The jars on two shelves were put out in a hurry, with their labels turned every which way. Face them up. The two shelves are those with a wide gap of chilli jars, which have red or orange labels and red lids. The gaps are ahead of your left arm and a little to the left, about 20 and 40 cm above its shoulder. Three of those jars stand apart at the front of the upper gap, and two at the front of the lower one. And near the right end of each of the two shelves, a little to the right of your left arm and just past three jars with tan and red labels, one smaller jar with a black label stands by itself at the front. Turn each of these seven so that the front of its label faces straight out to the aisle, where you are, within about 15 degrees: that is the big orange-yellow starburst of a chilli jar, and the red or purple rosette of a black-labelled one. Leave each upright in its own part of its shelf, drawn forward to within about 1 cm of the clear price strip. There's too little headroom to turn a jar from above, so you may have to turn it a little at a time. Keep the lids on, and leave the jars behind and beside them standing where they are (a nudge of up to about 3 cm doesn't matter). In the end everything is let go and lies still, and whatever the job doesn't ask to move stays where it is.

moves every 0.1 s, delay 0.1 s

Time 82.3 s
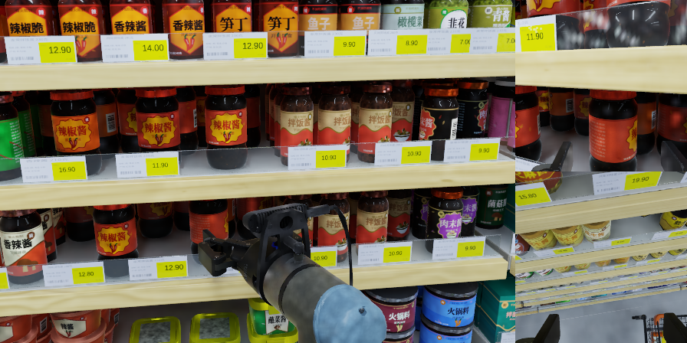C516 R750589434500587549600501497088 L487577441454498589589500546076

L497500505500501500500
L495500511500502500500
L493500515
L493500515500502500500
L495499509
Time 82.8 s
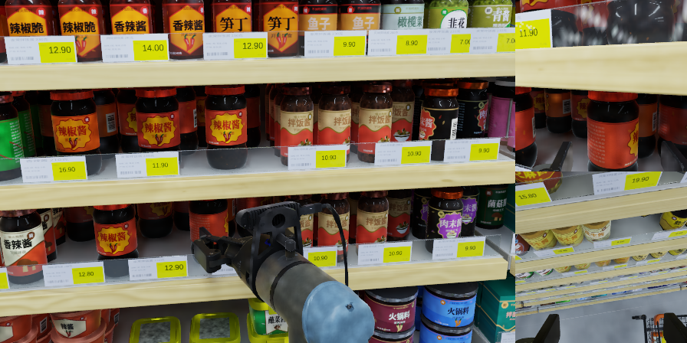C516 R750589434500587549600501497088 L486578444456498590590500544076

L496499510
L496498511
L494499516
L493499515
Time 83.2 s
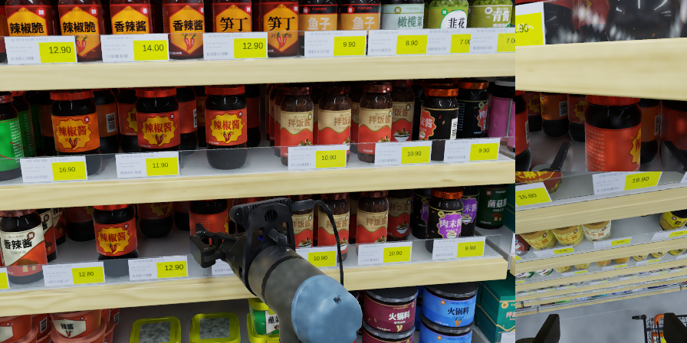C516 R750589434500587549600501497088 L484577448457498590590500543076

L493500516
L493499515
L493499516
L495499511
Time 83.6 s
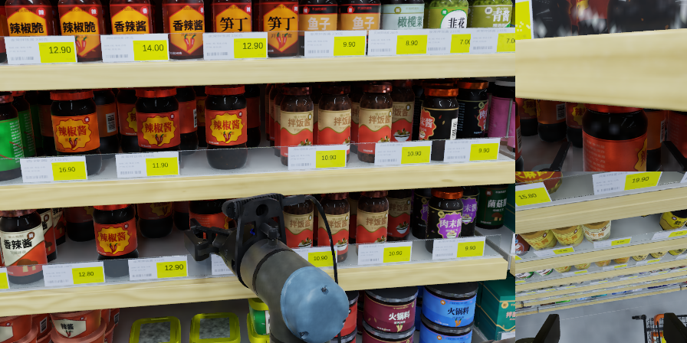C516 R750589434500587549600501497088 L481578454457498590590500543076

L496499512
L495499512
L494499516
L494499513
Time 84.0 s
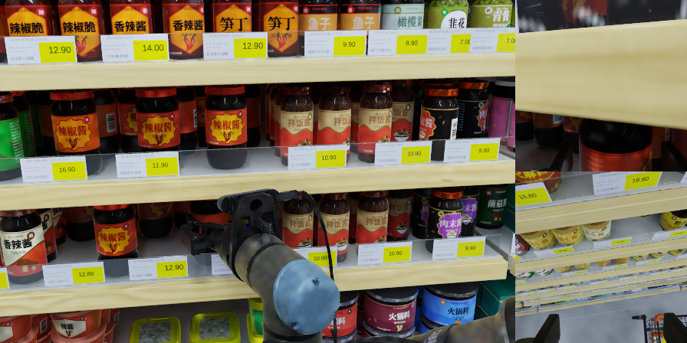C516 R750589434500587549600501497088 L479577458457498590590500543076

L496499511
L496499509
L497499506501500500477
L498499503501500500477
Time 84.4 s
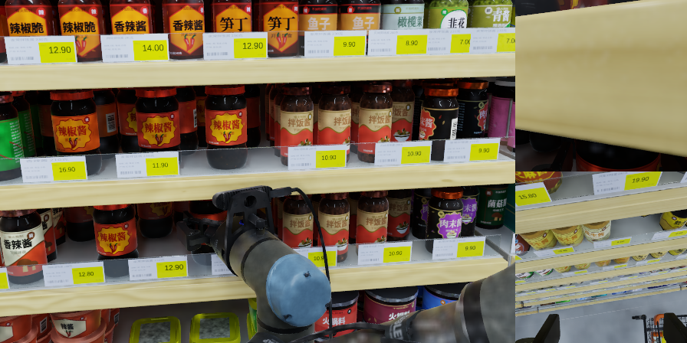C516 R750589434500587549600501497088 L477578462457498590590500543076

L500497500500504500478
L501496499500509500487
L502496497500515500487
L503497496501518501487
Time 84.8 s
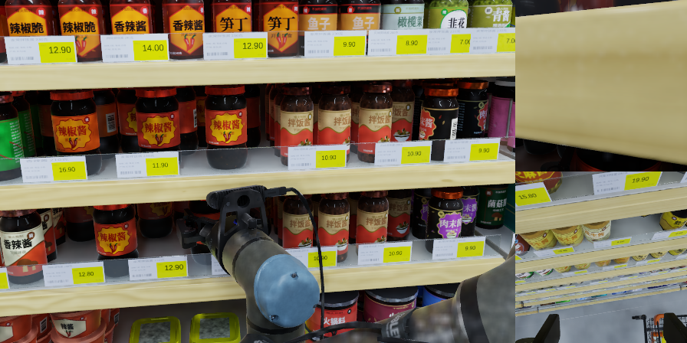C516 R750589434500587549600501497088 L477577462461498592592499539067

L503498495500520501490
L503498495500520501490
L503498494500520500490
L503499494500520500490
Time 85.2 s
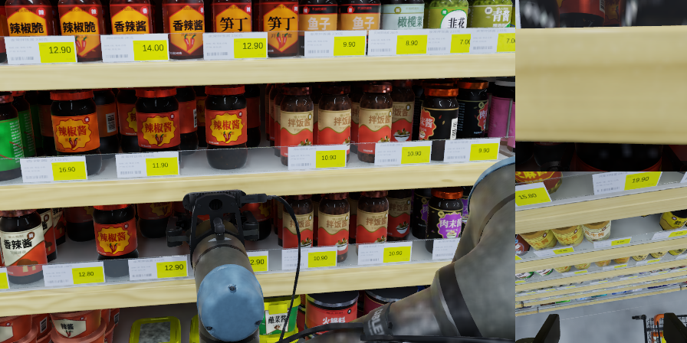C516 R750589434500587549600501497088 L479577461487498599599500513067

L503499494500520500490
L503499494500520501490
L503499495500520500490
L503500495500520500490
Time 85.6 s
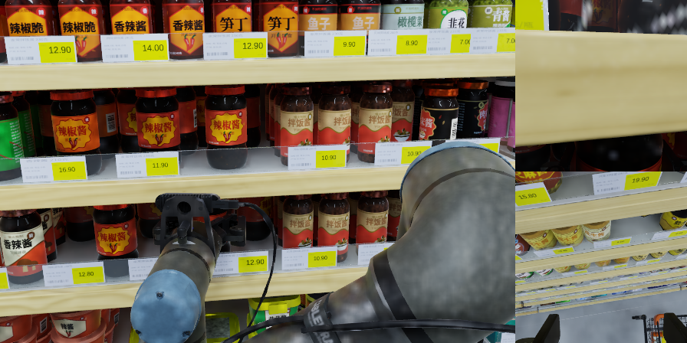C516 R750589434500587549600501497088 L480576459509498600600500491067

L502501497500517500490
L501503498500513500490
L501502500500507500514
L501501500500504500509
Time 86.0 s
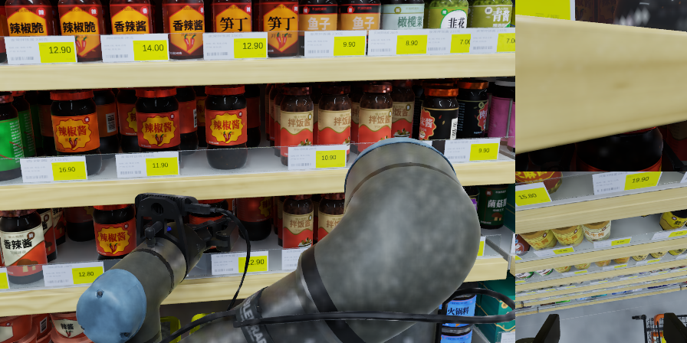C516 R750589434500587549600501497088 L481577458531497595595499468067

L500500500500497501509
L499500500500492500500
L498500501500485500500
L497499501500482500500
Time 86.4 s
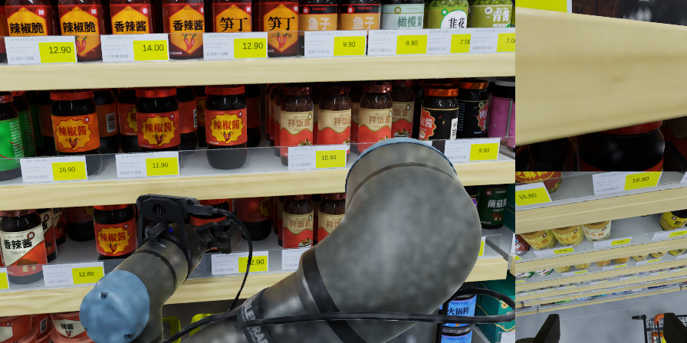C516 R750589434500587549600501497088 L481577458527498596596499473076

L497499500500479501500
L497500500500479500500
L498500500500479500500
L498500500500480500500
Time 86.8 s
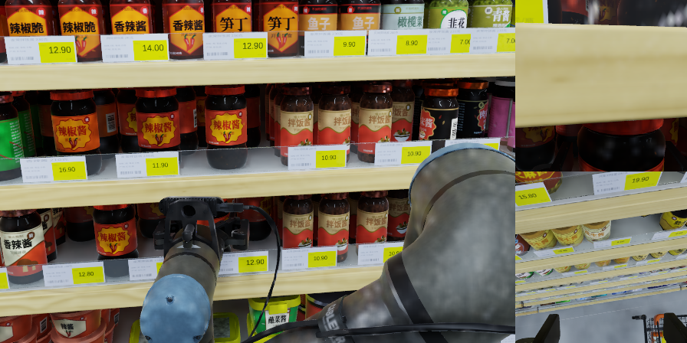C516 R750589434500587549600501497088 L479577458505498600600500495076

L498499499500480500500
L498500500500480500500
L498500500500480500500
L498500499500480500500
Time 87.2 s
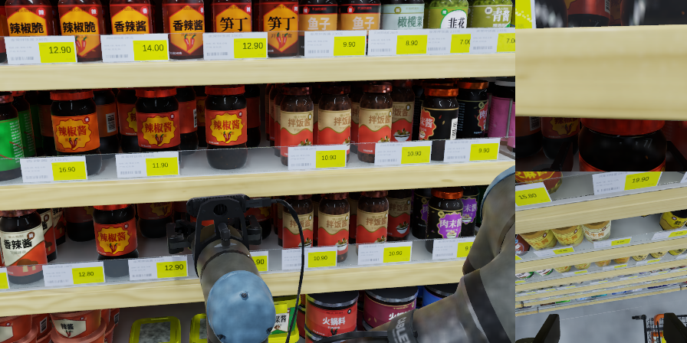C516 R750589434500587549600501497088 L478577458476498597597499524076

L498499499500480500500
L498499499500480500500
L499500499500483500500
L499500499500486500500
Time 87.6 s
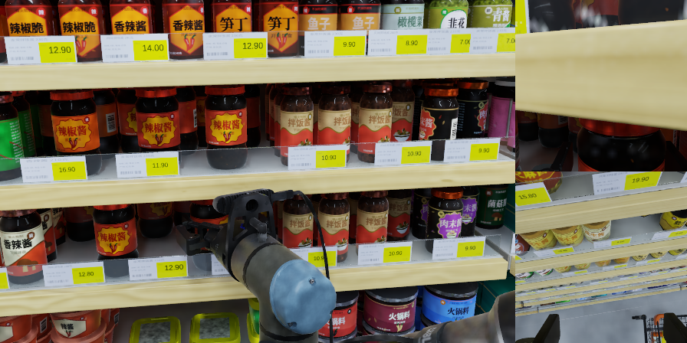C516 R750589434500587549600501497088 L477577457453498588588500547076

L499499500500492500478
L500499500500496500478
L500497500500504500479
L501496501500509500486
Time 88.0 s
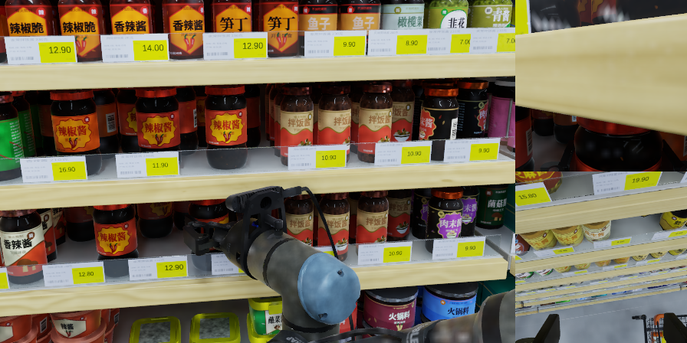C516 R750589434500587549600501497088 L477578457445498583583500555067

L502496501500515500486
L503498501501518501486
L503499500501520501490
L503499500500521501490
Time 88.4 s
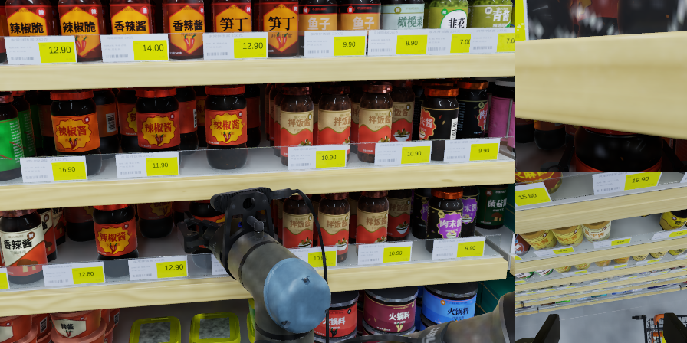C516 R750589434500587549600501497088 L478577458461498592592500539067

L503499500500520500490
L502499500500520500490
L502499500500520500490
L502499500500521500490
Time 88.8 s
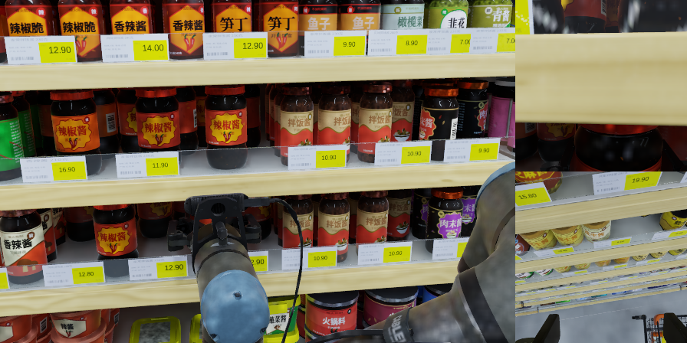C516 R750589434500587549600501497088 L479577458486497599599499514067

L503499500500521500490
L503499500500520500490
L503499499500520501490
L502499499500520501490
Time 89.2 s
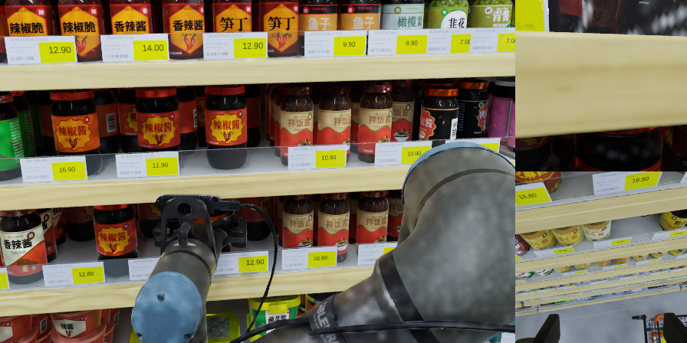C516 R750589434500587549600501497088 L480577458509498600600499491067

L501501499500516500490
L501502500500511500490
L502503500500507500490
L501501500500505500490
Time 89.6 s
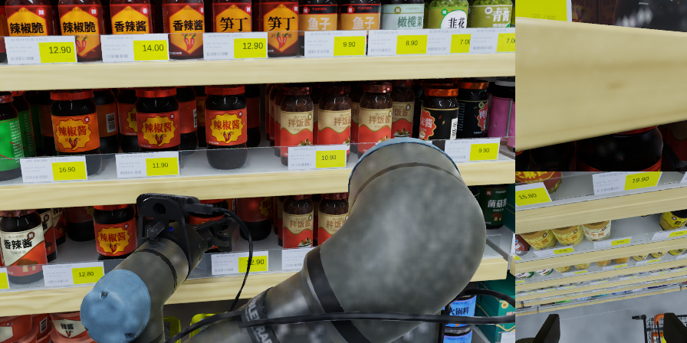C516 R750589434500587549600501497088 L481577457530498595595500470067

L500500500500503500514
L500500500500502500509
L500500500500501500509
hold
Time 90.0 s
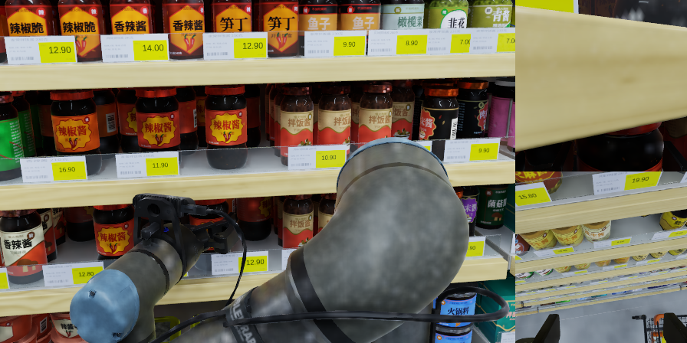C516 R750589434500587549600501497088 L481577457534498594594500466076

hold
hold
hold
L497500492
L494500485
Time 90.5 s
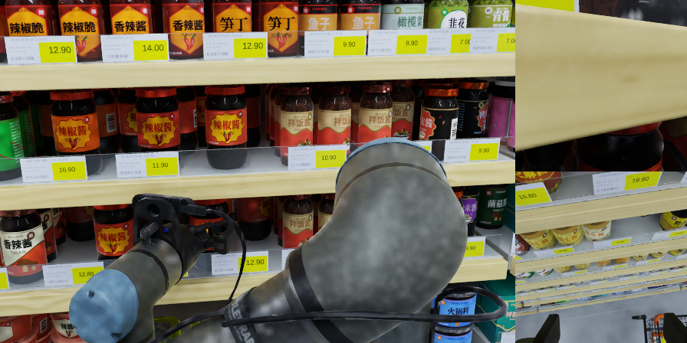C516 R750589434500587549600501497088 L481577457534498594594500466076

L487500468
L484500458
L483500457
L486500464
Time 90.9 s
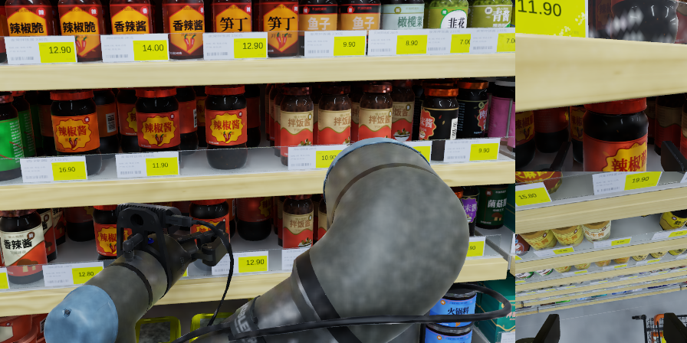C516 R750589434500587549600501497088 L477577446534498594594499466076

L490500475
L492500482
L497500492
L498500496
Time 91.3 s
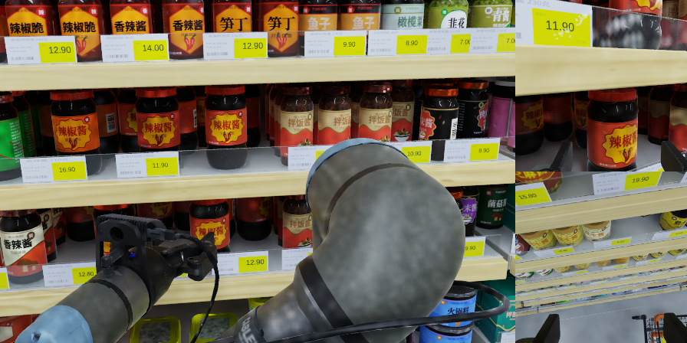C516 R750589434500587549600501497088 L474577437534498594594499466076

hold
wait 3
L498499493
L496497486500499500500
L499489482500496500492
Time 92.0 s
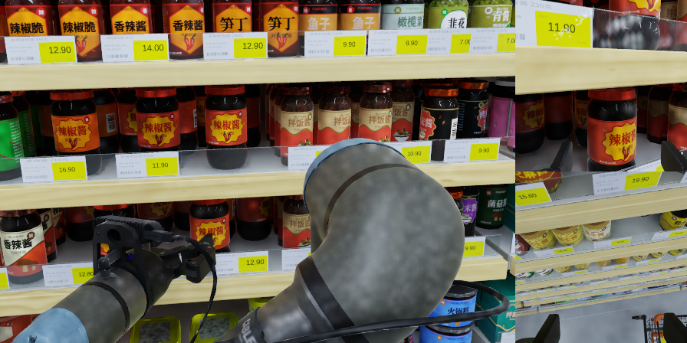C516 R750589434500587549600501497088 L473577435534497594594499466076

L504481482500493500492
L516465491500487500493
L525455499500484500500
L534448509500481501500
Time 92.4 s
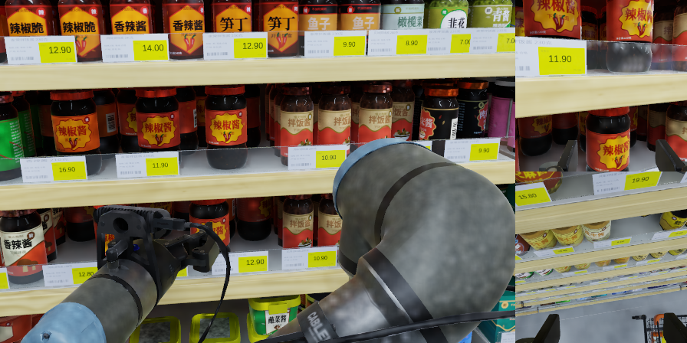C516 R750589434500587549600501497088 L476568430523497597597499477069

L535448511500482501500
L538450516500483501500
L539452519500484500500
L543458525500487500500
